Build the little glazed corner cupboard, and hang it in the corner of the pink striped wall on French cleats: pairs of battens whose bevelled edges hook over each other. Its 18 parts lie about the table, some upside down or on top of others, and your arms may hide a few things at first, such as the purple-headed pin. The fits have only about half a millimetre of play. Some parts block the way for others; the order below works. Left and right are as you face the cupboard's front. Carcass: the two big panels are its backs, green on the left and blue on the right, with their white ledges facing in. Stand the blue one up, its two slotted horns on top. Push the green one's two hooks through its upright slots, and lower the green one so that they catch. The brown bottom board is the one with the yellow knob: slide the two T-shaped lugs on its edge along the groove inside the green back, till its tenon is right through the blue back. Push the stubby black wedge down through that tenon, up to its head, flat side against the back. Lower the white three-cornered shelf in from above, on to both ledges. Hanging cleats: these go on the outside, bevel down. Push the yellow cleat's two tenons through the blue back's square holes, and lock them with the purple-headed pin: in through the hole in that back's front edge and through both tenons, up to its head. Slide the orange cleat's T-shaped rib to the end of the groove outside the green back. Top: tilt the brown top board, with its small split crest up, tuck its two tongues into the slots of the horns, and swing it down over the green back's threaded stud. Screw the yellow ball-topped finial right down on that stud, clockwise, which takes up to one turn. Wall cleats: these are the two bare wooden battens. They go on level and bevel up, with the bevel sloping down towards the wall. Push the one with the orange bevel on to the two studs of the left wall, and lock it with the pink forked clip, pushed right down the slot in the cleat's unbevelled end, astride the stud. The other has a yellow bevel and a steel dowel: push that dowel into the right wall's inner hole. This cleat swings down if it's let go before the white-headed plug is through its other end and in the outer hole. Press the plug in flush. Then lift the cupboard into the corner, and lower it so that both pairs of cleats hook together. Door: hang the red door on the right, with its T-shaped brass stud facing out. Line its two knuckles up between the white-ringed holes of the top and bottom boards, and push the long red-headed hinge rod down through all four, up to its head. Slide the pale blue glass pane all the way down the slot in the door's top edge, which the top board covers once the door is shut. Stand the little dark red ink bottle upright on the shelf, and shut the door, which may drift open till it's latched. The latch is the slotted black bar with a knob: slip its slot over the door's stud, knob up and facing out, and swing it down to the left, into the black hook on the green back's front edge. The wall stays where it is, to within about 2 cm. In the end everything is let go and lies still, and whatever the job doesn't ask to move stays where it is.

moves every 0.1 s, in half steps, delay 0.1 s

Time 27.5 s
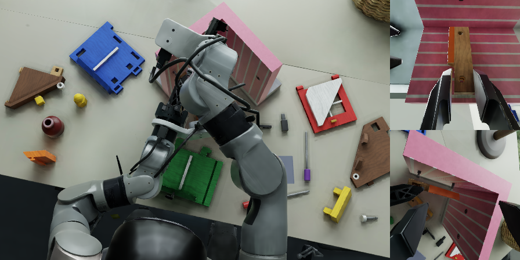C575 R504680337491584554546456577084e522648273 L497701331536501593501600499022e443703266

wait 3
L498498501
L497498503
hold
hold
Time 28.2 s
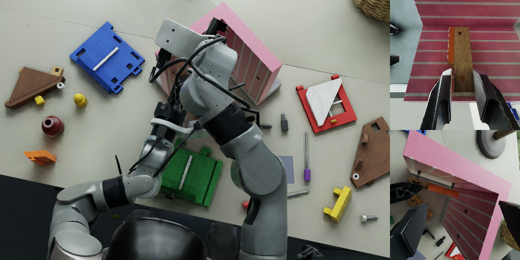C575 R504680337491584554546456577084e522648273 L496701331535501594500600499022e443703266

hold
hold
L499500503
L497500503
L496498506
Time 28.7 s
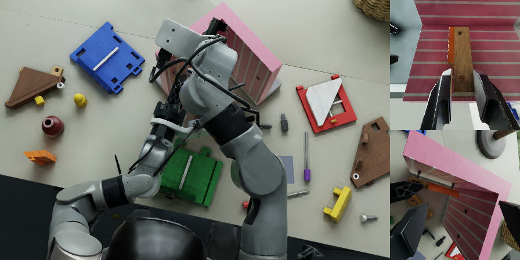C575 R504680337491584554546456577084e522648273 L496701332535501594500600499022e443703266

L494500506
L496500506
hold
hold
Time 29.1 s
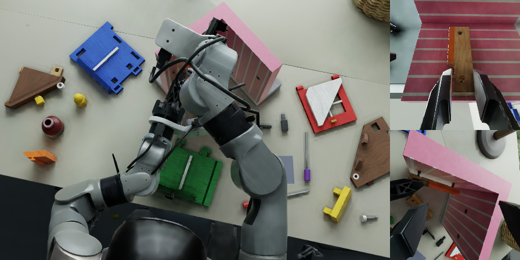C575 R504680337491584554546456577084e522648273 L495701332535501594501600498022e442703266

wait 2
L496498506
L493498509
L489498512
L486498515
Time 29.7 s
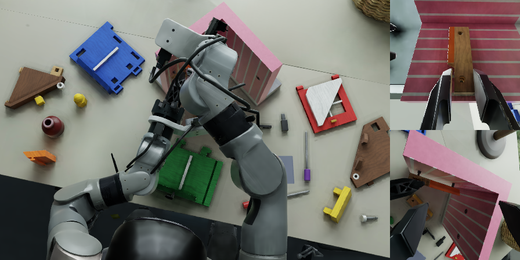C575 R504680337491584554546456577084e522648273 L495701333536501593501600499022e442703266

L490498514
L494498508
hold
hold
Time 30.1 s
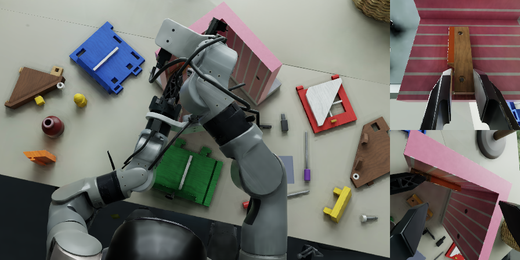C575 R504680337491584554546456577084e522648273 L494701334536501593500600499022e441702266

hold
L500498500502500499536
L500498500500500500536
L500500500500500500530
L502502499500500500510
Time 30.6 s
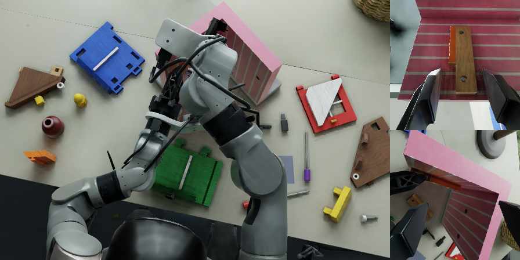C575 R504680337491584554546456577084e522648273 L494701334535501593501600499051e441702266

hold
hold
hold
hold
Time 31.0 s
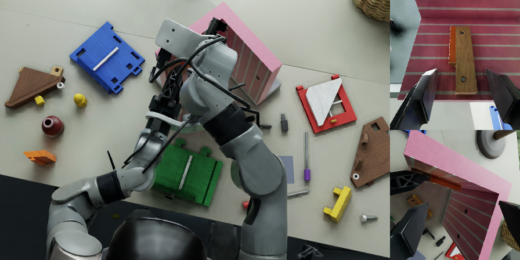C575 R504680337491584554546456577084e522648273 L494701335535500594501600499056e441702266

hold
L495502485
L490502472
L490500465
L494496477
L495496480
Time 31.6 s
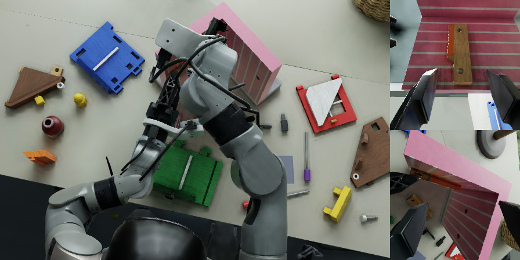C575 R504680337491584554546456577084e522648273 L492701331535501594501600499056e439703264

L495498480
L495500479
L495500480
L493500481
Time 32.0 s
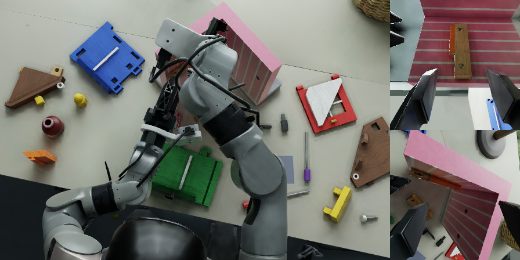C575 R504680337491584554546456577084e522648273 L491701328535500594501600499056e438703263

L493500481
L495500485
L499500492
L501500496
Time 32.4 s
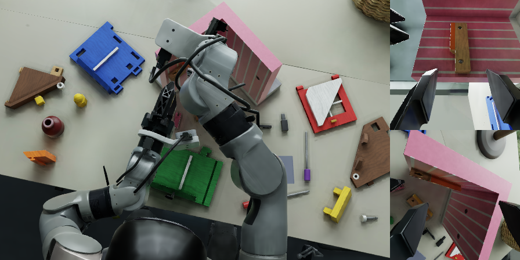C575 R504680337491584554546456577084e522648273 L490701325535500594501600500056e436704261

L501502496
hold
hold
hold
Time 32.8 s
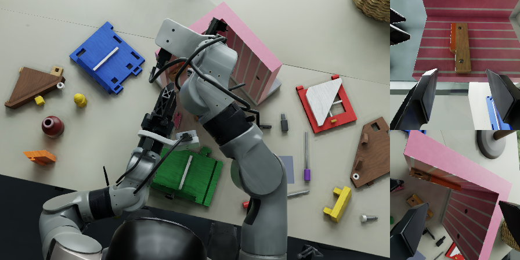C575 R504680337491584554546456577084e522648273 L490701325535500594501600500056e436704261

hold
hold
hold
R500512483497488492460 L474496505503500501500
R500526464497474486460 L448492508507500502500
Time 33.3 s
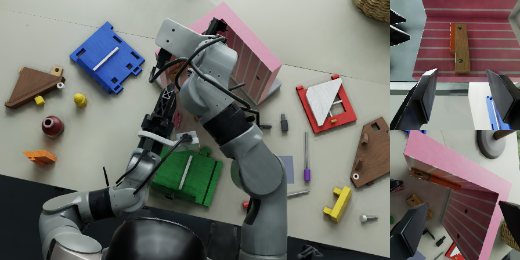C575 R504680337490584554544455578071e524649273 L489701325535500593500600500056e434703260

R499536454496466482460 L427486511509502501500
R489538451494462483470 L425482510510504499500
R487526464495472487482 L446482509509504497500
R491526469496474489493 L443478507512506498500
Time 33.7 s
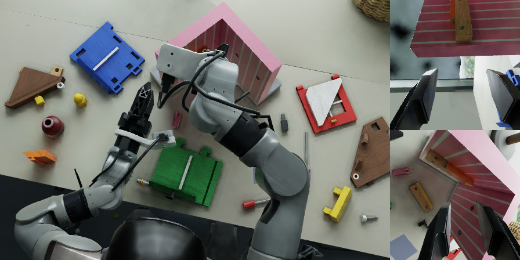C575 R504685330490586550524454585023e532650273 L476700326536497593497600505056e424698256

R492526471496476489500 L434476506515506501500
R494528470494474489500 L424478508516504503500
R492528471495472487500 L427470504522506503500
R491532469495468485500 L422464500529508505500
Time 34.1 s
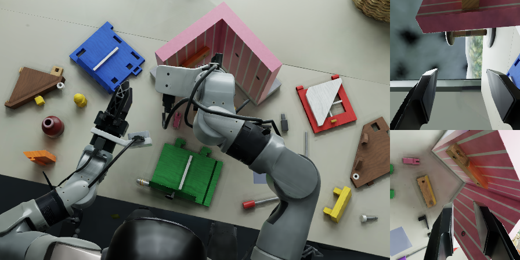C575 R503689325489588546509454588022e536651272 L467698326540490591494599513056e417692252

R496526476496476489500 L436468499525506504500
R494526477496476489500 L434466500524506502500
R494526477496474489500 L426464501525506504500
R493524479496476489500 L427470503524504507500
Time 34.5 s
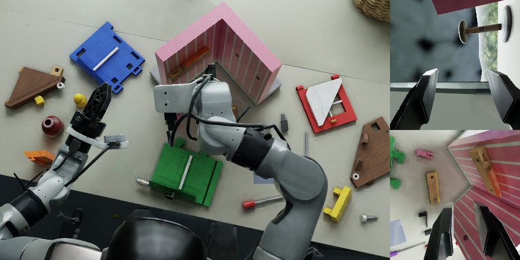C575 R502694320489590542489457590022e538652271 L455693324547478585490595530056e412684249

R493526479495472487500 L453476506515500501500
R489532476495468485500 L477486506508498497500
R489536474496462482500 L485490505
R488538477496462482500 L486492507
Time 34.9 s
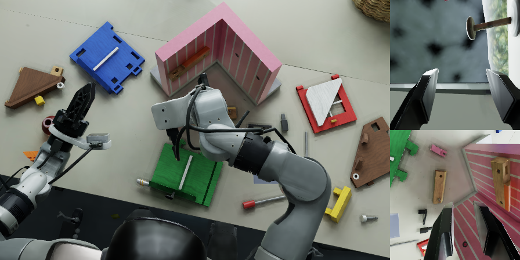C575 R501699316491592538468461587022e539652271 L451691324550474583490593536056e410681248

R486538479495462480500 L486492507
R485538482493462481500 L486492507
R483538483493460481500 L489494506
R485536486494462483500 L492498503
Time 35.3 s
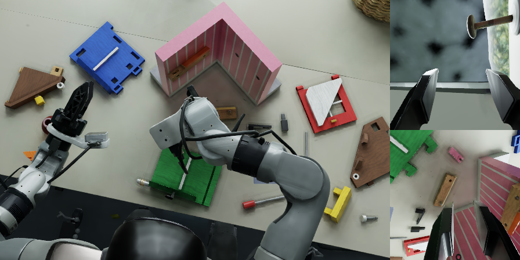C575 R499705313493594533445469577022e538653271 L449691325548473583490593536056e410680248

R483538489495462480500 L496500501
R482538491493462481500
R481538494493462481500
R482536498494464483500
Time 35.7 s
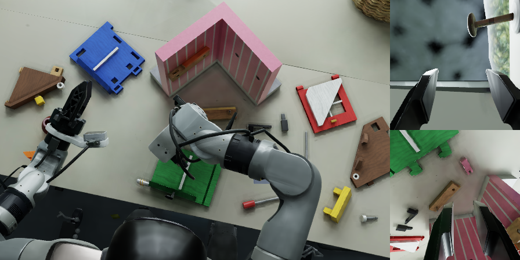C575 R496710311497595529427477564022e535654272 L449691325548473583490593536056e410680248

R481536500495464480500
R482538502495464480500
R482536504494466483500
R487530505495470485500
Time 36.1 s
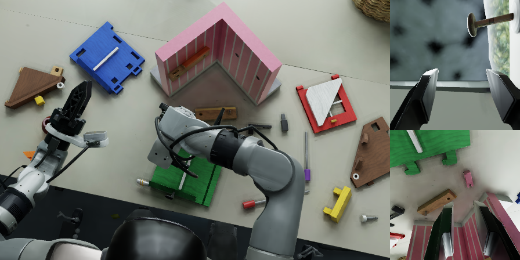C575 R493716311502596527412488546022e530656274 L449691325548473583490593536056e410680248

R489524504496476489500
R492516503495486493500
R495514504496490495500
R492514503496490495500
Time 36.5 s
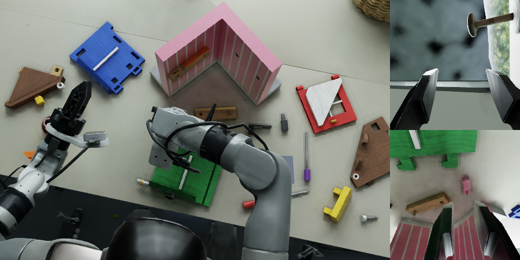C575 R491720312505597526406496533022e525658275 L449691325548473583490593536056e410680248

R491516503496488495500
R491518503496488495500
R493518505496488495500
R496514501497492497500
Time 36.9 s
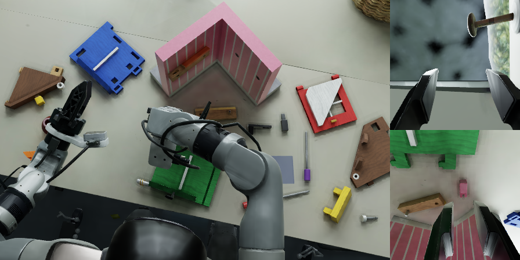C575 R489722312507597525403500524022e522660275 L449691325548473583490593536056e410680248

R498508501
R500506500
R499504498
R499504498
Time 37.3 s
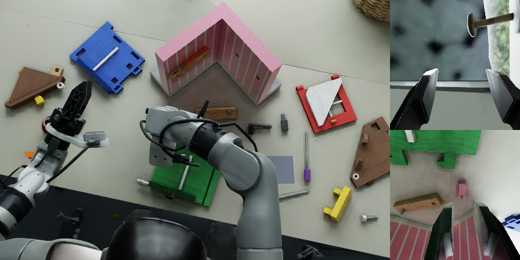C575 R489723313507596525403501522022e520660275 L449691325548473583490593536056e410680248

R499504496
R499504498
hold
hold
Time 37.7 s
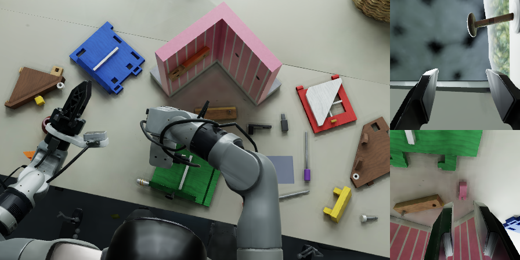C575 R489723313507597525403502523022e520661275 L449691325548473583490593536056e410680248

hold
hold
R501516504
R503528508
R503528509500498500500
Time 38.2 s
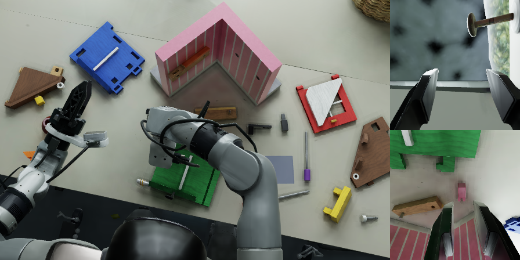C575 R488725313506597524403500523022e520662275 L449691325548473583490593536056e410680248

R506522511
R505520509
R506518506
R506516506
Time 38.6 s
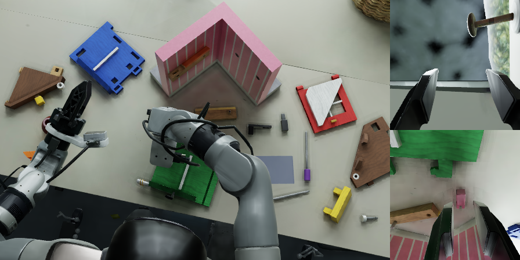C575 R488729314505597524403500522022e518665274 L449691325548473583490593536056e410680248

R506516506
R504512505
R506512506
R506514506
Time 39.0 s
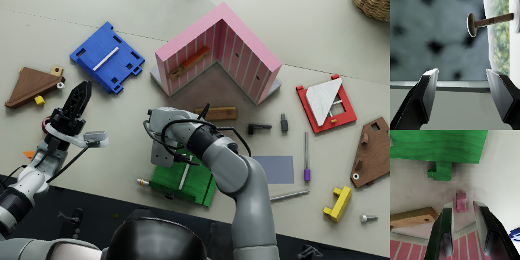C575 R488731315505597524403499523022e517667274 L449691325548473583490593536056e410680248

R506512504
R506506504
R505502502
R504502501
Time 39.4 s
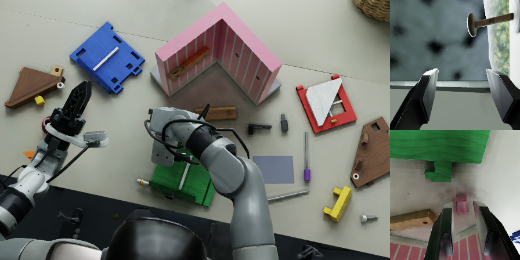C575 R488733315505597524403499523022e516668274 L449691325548473583490593536056e410680248

R504502501
R504502501
R504502501
hold
